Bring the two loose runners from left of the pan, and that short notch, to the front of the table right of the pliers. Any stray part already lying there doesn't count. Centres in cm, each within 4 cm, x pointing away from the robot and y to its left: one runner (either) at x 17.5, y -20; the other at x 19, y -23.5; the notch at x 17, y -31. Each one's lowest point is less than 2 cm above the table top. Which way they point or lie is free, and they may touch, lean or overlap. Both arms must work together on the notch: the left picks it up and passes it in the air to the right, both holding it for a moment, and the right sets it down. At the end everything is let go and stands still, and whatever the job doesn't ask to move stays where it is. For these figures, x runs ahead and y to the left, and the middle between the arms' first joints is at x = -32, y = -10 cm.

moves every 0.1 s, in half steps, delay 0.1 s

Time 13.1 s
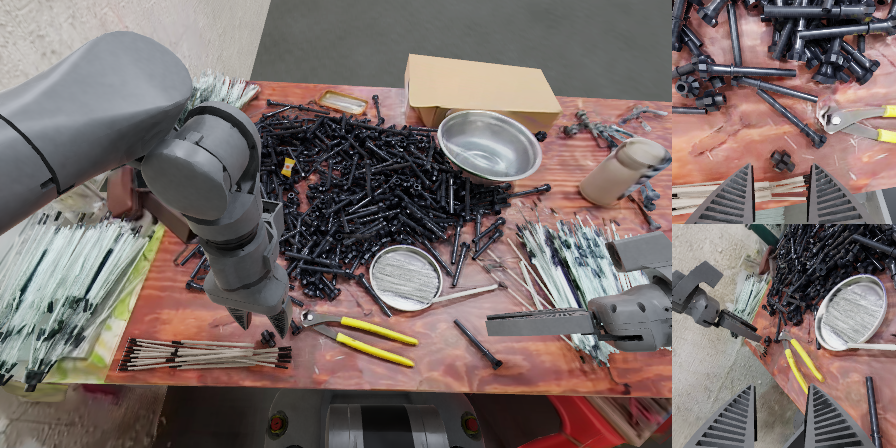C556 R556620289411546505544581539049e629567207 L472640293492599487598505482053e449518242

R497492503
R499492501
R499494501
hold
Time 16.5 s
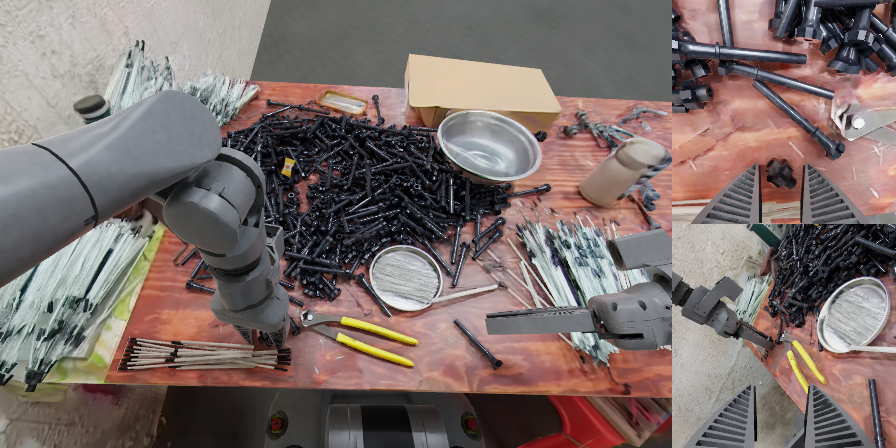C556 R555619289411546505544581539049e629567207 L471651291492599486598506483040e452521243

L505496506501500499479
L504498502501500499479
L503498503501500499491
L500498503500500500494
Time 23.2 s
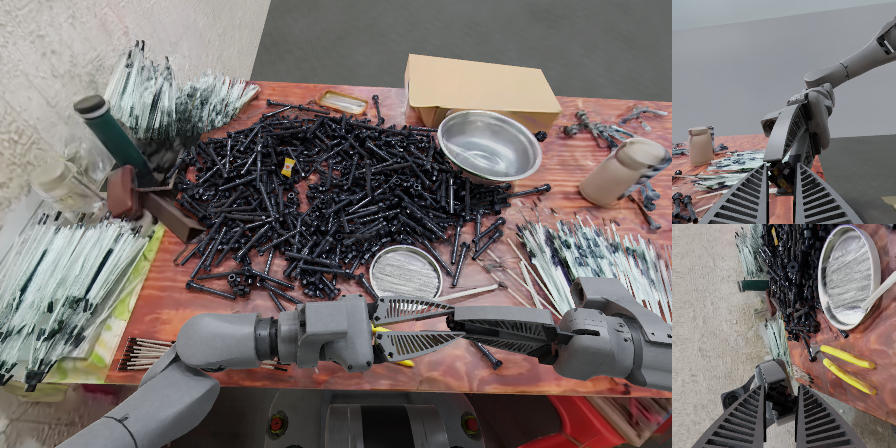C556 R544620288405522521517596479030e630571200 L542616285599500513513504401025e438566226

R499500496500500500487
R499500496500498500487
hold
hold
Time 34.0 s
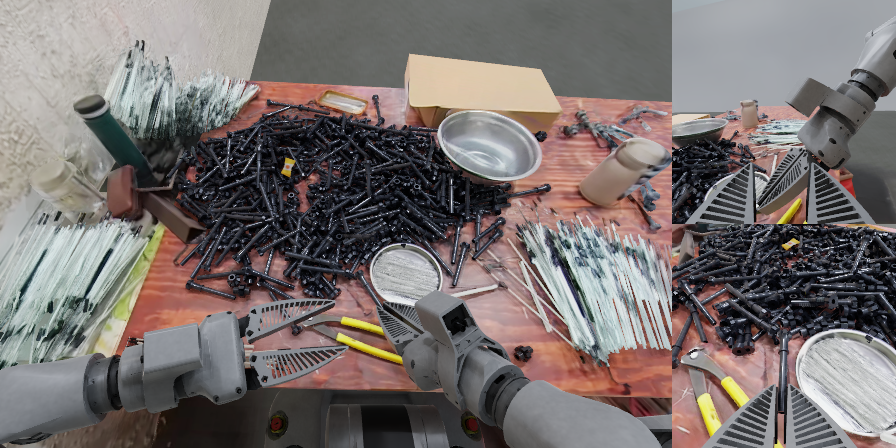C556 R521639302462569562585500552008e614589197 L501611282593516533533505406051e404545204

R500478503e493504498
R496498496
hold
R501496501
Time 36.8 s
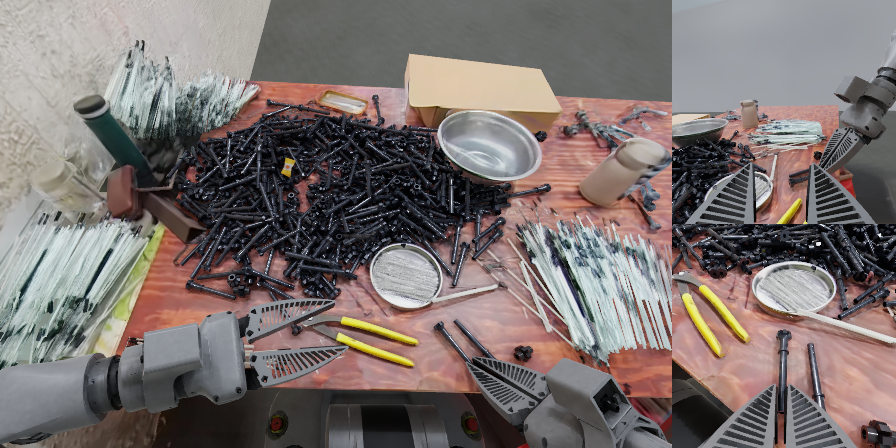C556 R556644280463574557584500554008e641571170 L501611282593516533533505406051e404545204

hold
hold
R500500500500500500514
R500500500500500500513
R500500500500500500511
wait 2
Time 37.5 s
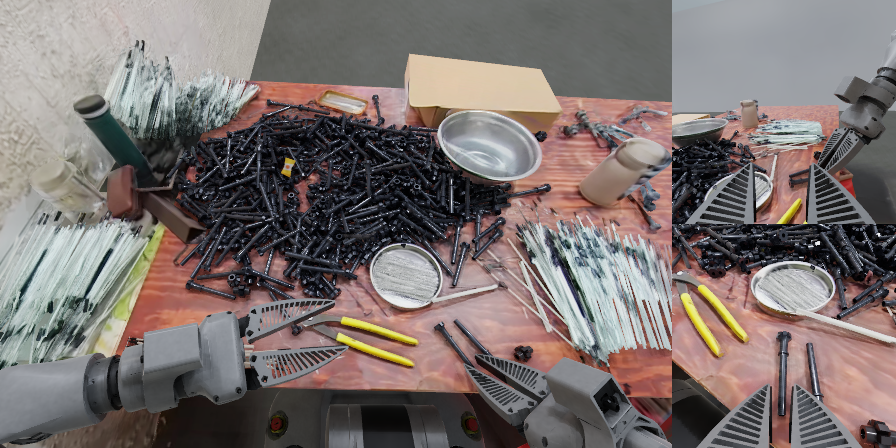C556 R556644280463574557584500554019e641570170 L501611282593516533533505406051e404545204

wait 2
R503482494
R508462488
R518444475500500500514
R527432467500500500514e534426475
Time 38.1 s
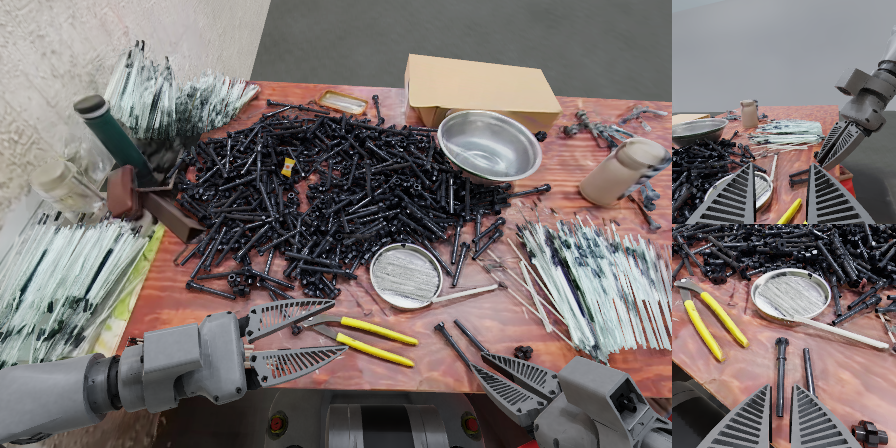C556 R558636279463573558584500554025e644565169 L501611282593516533533505406051e404545204

R537436461497500500532e521448454
R538460438490498501526
R534480434489498499527
R530490441487500501516e484542450
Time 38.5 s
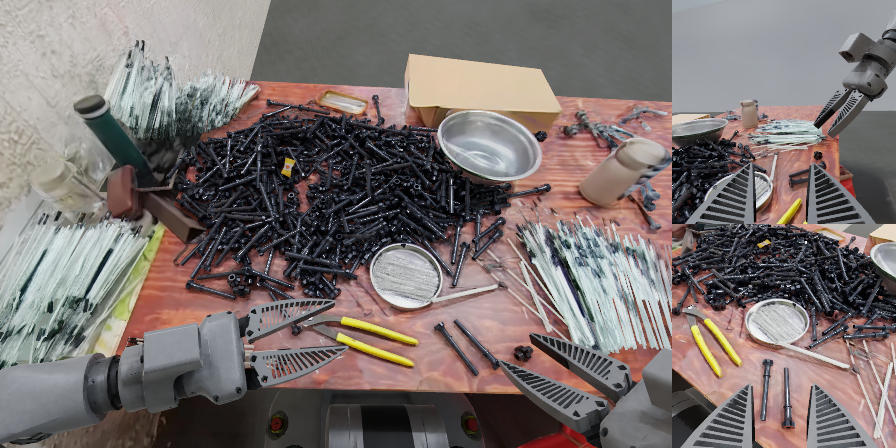C556 R565621278464571560584497554058e647558163 L501611282593516533533505406051e404545204

R512500465491500502508e487536474
R500498492
R497496500
hold
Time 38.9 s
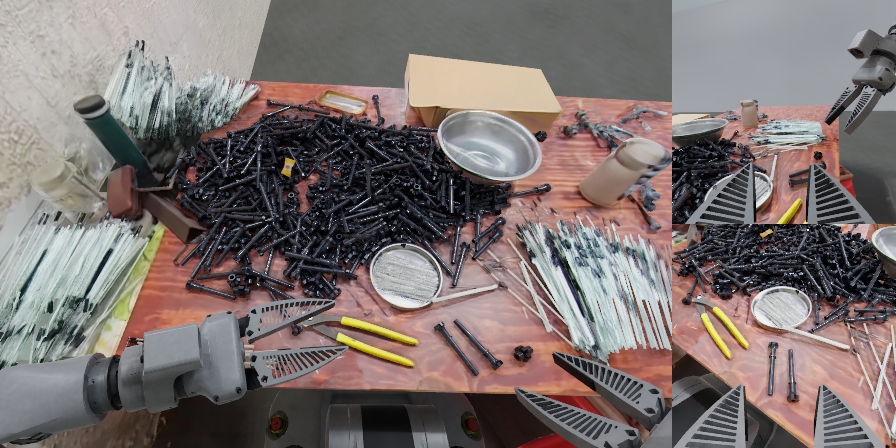C556 R568620272463573557584500554069e645562158 L501611282593516533533505406051e404545204

hold
hold
hold
hold
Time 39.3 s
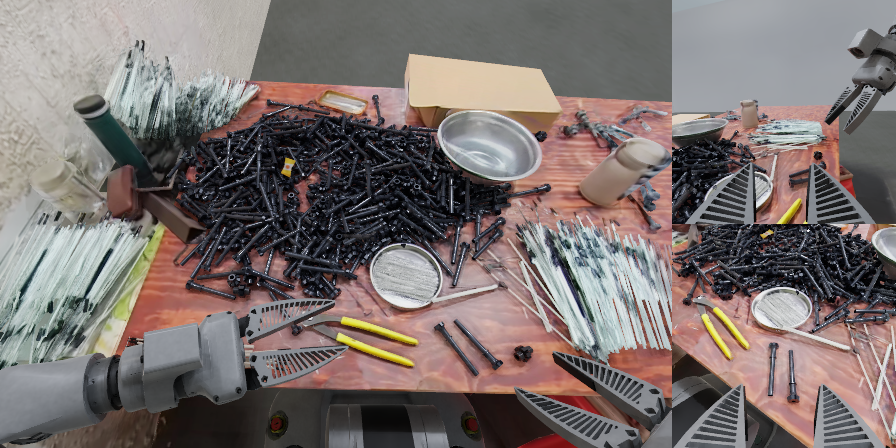C556 R568620272463573557584500554069e645562158 L501611282593516533533505406051e404545204

hold
hold
hold
hold
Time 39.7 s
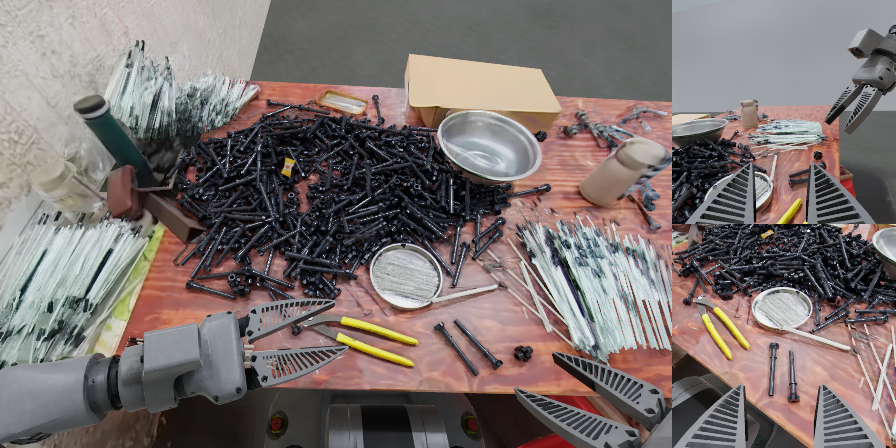C556 R568620272463573557584500555069e645562158 L501611282593516533533505406051e404545204

hold
hold
hold
hold
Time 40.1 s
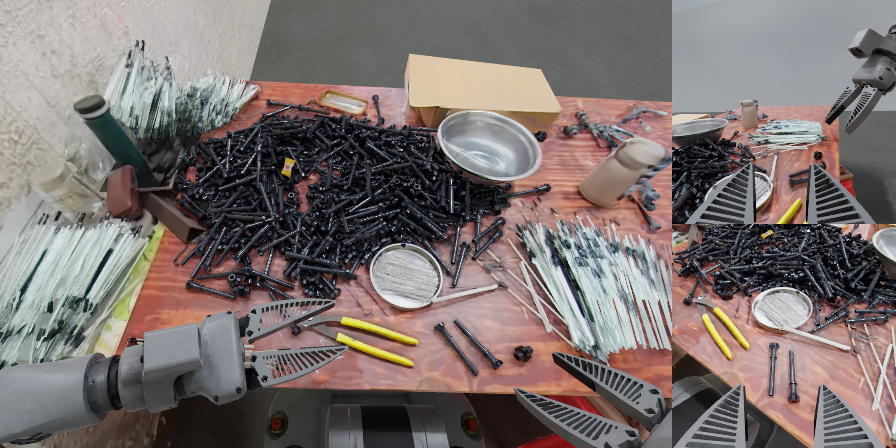C556 R568620272463573557584500555069e645562158 L501611282593516533533505406051e404545204

done
